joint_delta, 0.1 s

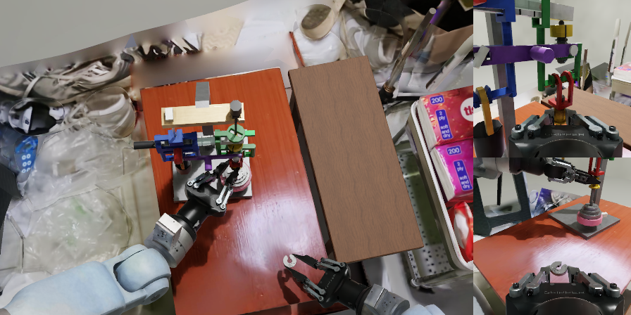R joints -94 51 13 97 12 11 -19, 272 -130 57, 58 65 -50, 75 -67 0, 26. L joints 23 -52 64 -88 -48 -21 -21, 472 -40 138, 70 -66 -26, -68 -73 0, 18. Camera 108 6 1352, 30 -4 -95, -13 -99 0

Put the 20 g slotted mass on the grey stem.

R541506491507502464488474 L500500500500500500500482
